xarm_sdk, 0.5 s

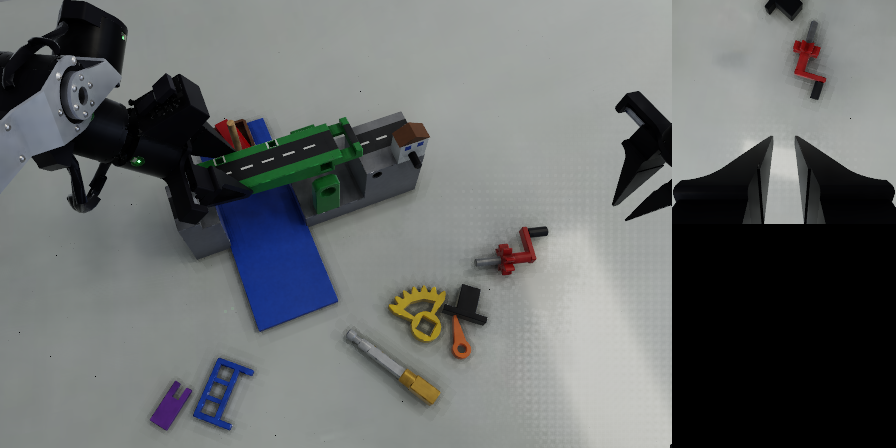R 291 -369 124, -13 25 -96, 98 19 -9, 19. L 428 45 125, 2 -65 -76, 98 16 -11, 54. Camera 109 2 636, 41 -9 -91, -22 -98 0
right.set_servo_cartesian([291.4, -368.8, 123.6, -174.9, -15.6, 99.6])
right.set_gripper_position(185)
left.set_servo_cartesian([428.1, 45.4, 125.0, -172.1, 39.6, 104.1])
left.set_gripper_position(523)

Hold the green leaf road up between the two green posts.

right.set_servo_cartesian([291.2, -368.9, 123.6, -174.7, -15.6, 99.5])
right.set_gripper_position(195)
left.set_servo_cartesian([431.6, 47.9, 110.9, -172.0, 39.4, 104.7])
left.set_gripper_position(133)
